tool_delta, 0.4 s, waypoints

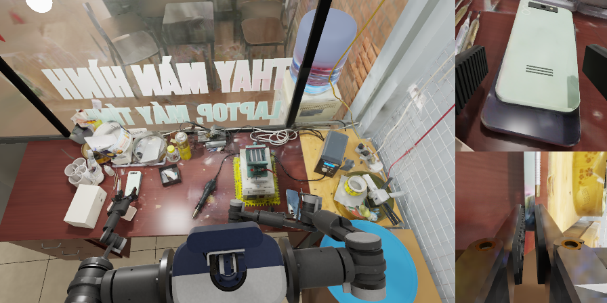R 282 1381 427, 85 49 20, 50 -87 1, 7. L -575 1381 583, -1 49 87, 97 -19 12, 73. Camera 1426, -2 86 51, 100 3 0

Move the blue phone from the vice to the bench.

R499496502500500500493 L500500500500500500502
